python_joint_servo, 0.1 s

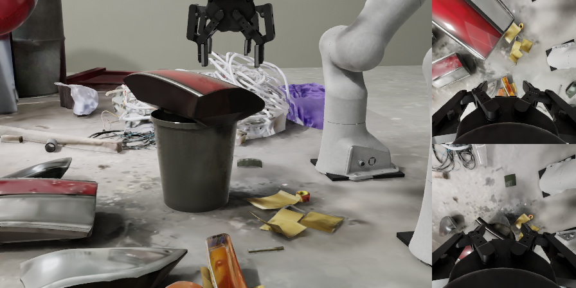R joints -2 -45 5 -152 7 111 66, 330 -220 335, 6 6 -100, -92 38 -3, 85. L joints -10 -26 -2 -136 -3 109 57, 397 154 351, -2 -3 -100, -92 39 1, 85. Camera 569 1007 447, -16 -95 -27, -99 17 0
right.servo_j([-0.038, -0.785, 0.080, -2.659, 0.125, 1.936, 1.147])
right.gripper.move(0.085)
left.servo_j([-0.178, -0.453, -0.031, -2.373, -0.054, 1.903, 0.998])
left.gripper.move(0.085)

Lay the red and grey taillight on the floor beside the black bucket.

right.servo_j([-0.061, -0.830, 0.122, -2.681, 0.194, 1.952, 1.315])
left.servo_j([-0.233, -0.320, -0.037, -2.225, -0.072, 1.871, 1.142])
